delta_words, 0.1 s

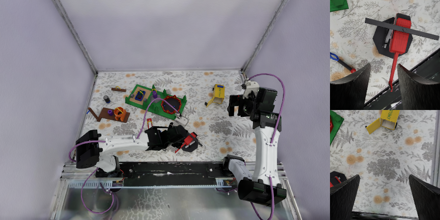R 348 700 423, -7 64 76, 100 0 9, 87. L 57 832 315, 48 70 52, 81 -12 -58, 45. Camera 965, -2 86 51, 100 2 0

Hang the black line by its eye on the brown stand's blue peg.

R right 0 open 1 L left 19 down 15 away 7 tipnear 12 ccw 8 tipleft 4 close 5
